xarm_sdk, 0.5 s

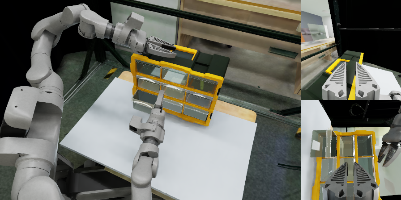R 426 203 179, 34 94 0, 2 0 100, 25. L 474 271 358, 93 -19 -33, -20 -98 0, 36. Camera 283 -462 897, 9 66 -74, 99 -14 0
right.set_servo_cartesian([425.6, 202.9, 179.3, 90.0, -0.9, 160.4])
right.set_gripper_position(174)
left.set_servo_cartesian([473.6, 270.7, 357.9, 179.5, -70.9, -11.1])
left.set_gripper_position(256)

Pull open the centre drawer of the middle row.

right.set_servo_cartesian([450.2, 203.3, 195.1, 89.8, 0.1, 158.3])
right.set_gripper_position(192)
left.set_servo_cartesian([473.5, 270.7, 357.9, 179.4, -70.9, -11.1])
left.set_gripper_position(267)
